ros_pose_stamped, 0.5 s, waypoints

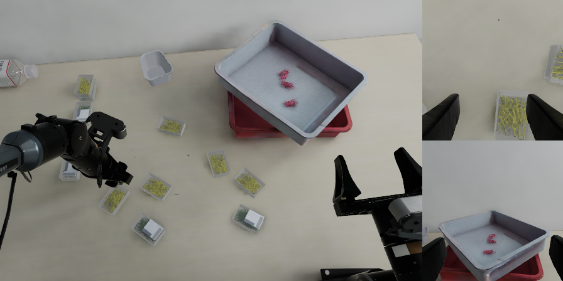R 189 -295 259, 100 3 3, 3 -100 0, 100. L 307 192 61, 12 -8 -99, -53 -85 0, 62. Camera -3 -4 721, 49 -6 -87, -11 -99 1
right_pose: {position: {x: 0.1887, y: -0.2951, z: 0.2591}, orientation: {x: -0.696, y: -0.008, z: -0.718, w: 0.011}}
right_gripper: {position: 0.0998}
left_pose: {position: {x: 0.3071, y: 0.1917, z: 0.0612}, orientation: {x: 0.959, y: -0.276, z: 0.070, w: 0.021}}
left_gripper: {position: 0.0616}

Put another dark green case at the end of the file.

right_pose: {position: {x: 0.1887, y: -0.2951, z: 0.2593}, orientation: {x: -0.695, y: -0.008, z: -0.719, w: 0.011}}
left_pose: {position: {x: 0.2602, y: 0.0737, z: 0.0667}, orientation: {x: 0.814, y: -0.575, z: 0.064, w: 0.049}}
